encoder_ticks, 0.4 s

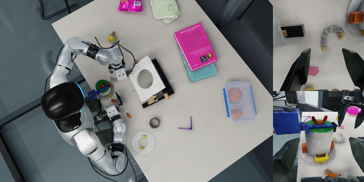R joints -16 -47 56 -13 28 -24 24, 165 29 77, 16 99 -3, 99 -16 3, 83. L joints -87 59 -80 -8 -14 45 -76, 279 133 60, -8 -4 -100, -98 17 7, 53. Camera 157 -260 1229, 12 20 -97, 85 -53 0
1861,1508,2686,1897,2370,1775,2321,83,1061,2720,1134,1953,1894,2566,1185,53

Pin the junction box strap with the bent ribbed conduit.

1894,1575,2708,1945,2314,1751,2279,83,1061,2720,1134,1953,1894,2566,1185,54
